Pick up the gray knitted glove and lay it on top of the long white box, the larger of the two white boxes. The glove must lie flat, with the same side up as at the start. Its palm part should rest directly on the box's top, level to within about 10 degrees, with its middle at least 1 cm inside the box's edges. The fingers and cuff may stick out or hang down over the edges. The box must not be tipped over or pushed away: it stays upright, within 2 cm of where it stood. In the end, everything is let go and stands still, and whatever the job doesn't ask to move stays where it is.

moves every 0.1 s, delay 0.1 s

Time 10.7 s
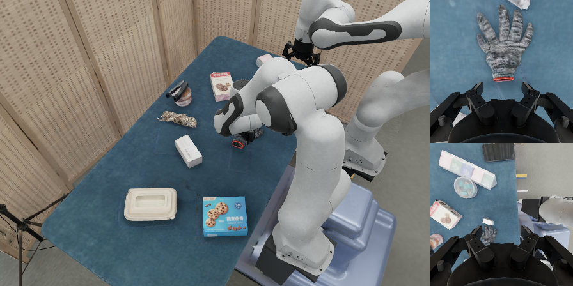C555 R580718493502600500580499440085e672632421 L521781450501600499587498450085e545634377

hold
hold
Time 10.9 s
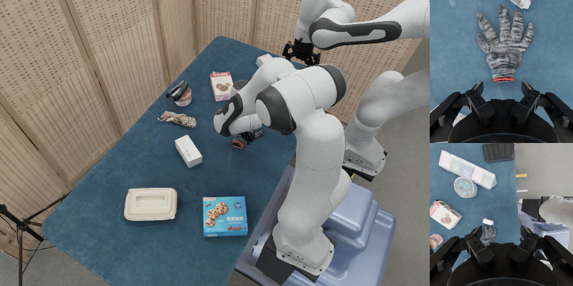C555 R580718493502600500580499440085e672632421 L521781450501600499587499450084e545634377

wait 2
L502508502
L504513504
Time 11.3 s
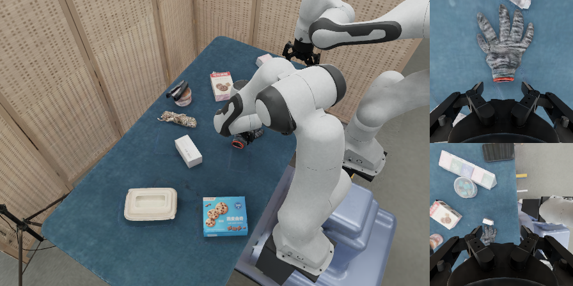C555 R580718493502600500580499440085e672632421 L521781450501600499587499450084e545635378

L505516505
L503511504
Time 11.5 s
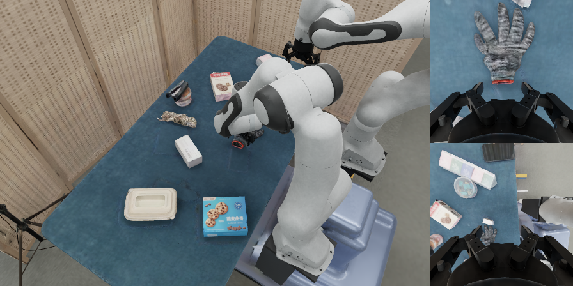C555 R580718493502600500580499440085e672632421 L522785451501600498587498450084e544636380

L500507502
L499507501
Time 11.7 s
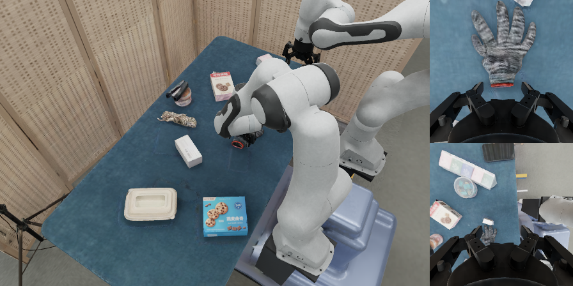C555 R580718493502600500580499440085e672632421 L522786451501600498587499450084e543637381

L500509501
L500509501
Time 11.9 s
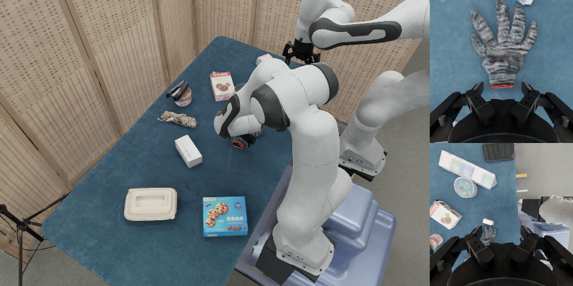C555 R580718493502600500580499440085e672632421 L522788451501600498587498450084e543638382

L500507501500500500495
L499506501500500500495
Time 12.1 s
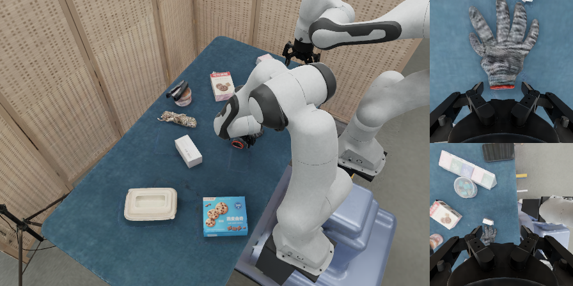C555 R580718493502600500580499440085e672632421 L523789451501600498587498450082e542638383

L499505501500500500460
L500504501500500500460
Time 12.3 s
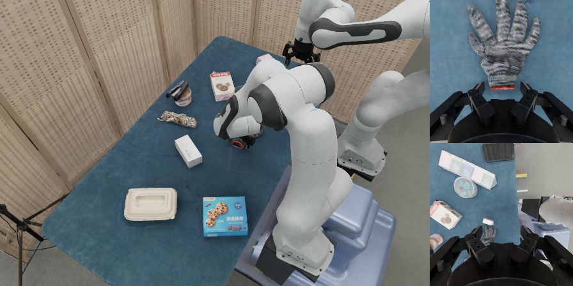C555 R580718493502600500580499440085e672632421 L522790451501600498587498450075e542639384

L501502501500500500460
L500501501501500501460
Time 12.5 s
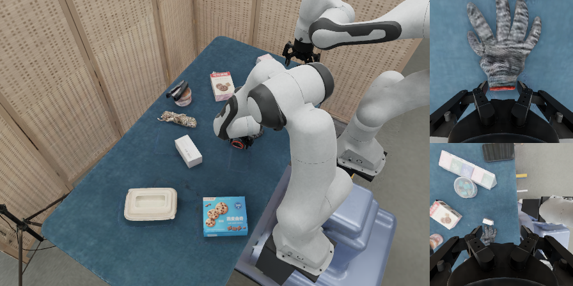C555 R580718493502600500580499440085e672632421 L522790451501600498587498450058e542639384

L500501501500500500460
L500501500500500500460
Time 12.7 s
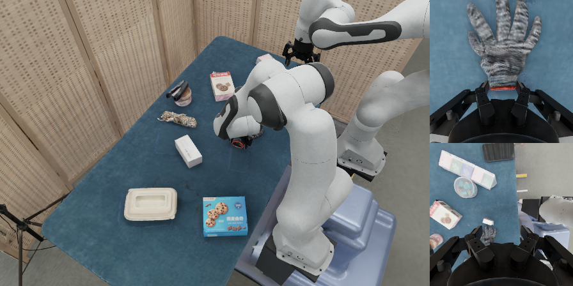C555 R580718493502600500580499440085e672632421 L522790451500600498587499450059e542639384

L500501500500500500460
hold
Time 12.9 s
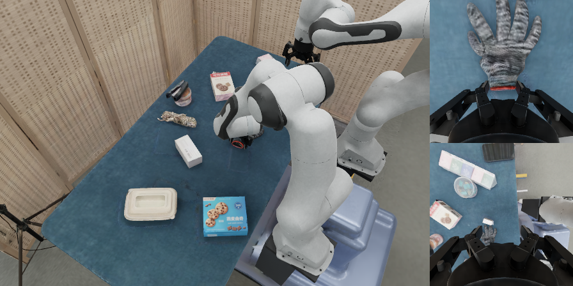C555 R580718493502600500580499440085e672632421 L522790451500600498587499450059e542639384

hold
L500489500
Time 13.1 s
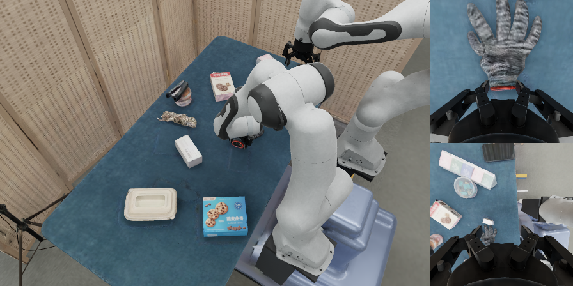C555 R580718493502600500580499440085e672632421 L522790451500600498587499450059e542639384

L500477500
L500455499
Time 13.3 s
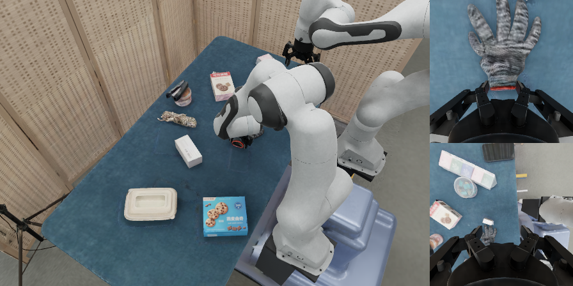C555 R580718493502600500580499440085e672632421 L522787452500600499587499450059e544637381

L501443498
L495438497500502499490
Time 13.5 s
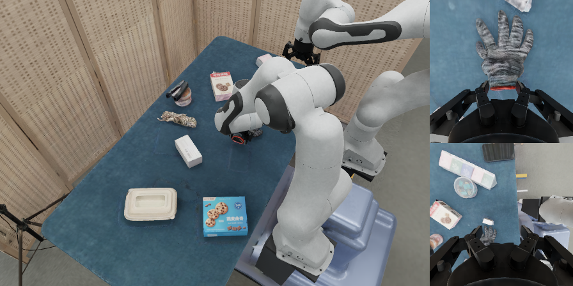C555 R580718493502600500580499440085e672632421 L522775452500600499587500450059e549632374

L489439495500504499490
L472450491499509499490
